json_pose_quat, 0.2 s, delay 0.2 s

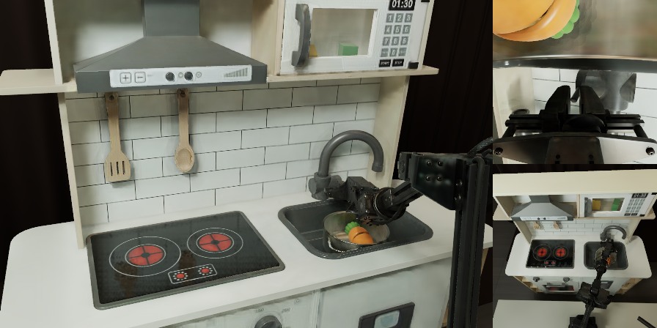R 430 -174 94, 91 -37 -17, 38 92 1, 9. Camera -200 336 460, 84 -39 -38, -41 -91 3
{"arm": {"position": [0.430, -0.174, 0.094], "rotation": [0.633, 0.153, 0.750, -0.120], "gripper": 0.009}}

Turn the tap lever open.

{"arm": {"position": [0.428, -0.174, 0.091], "rotation": [0.630, 0.153, 0.752, -0.121], "gripper": 0.006}}
